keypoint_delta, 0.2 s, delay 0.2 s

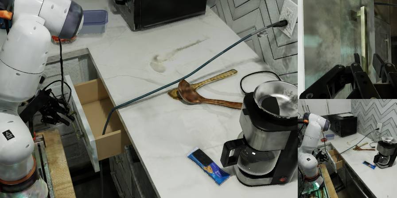R -311 1074 976, 71 70 -9, -70 67 -25, 28. Camera 940, 0 70 71, 100 0 0

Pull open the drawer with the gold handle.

R512374512457546486449526501
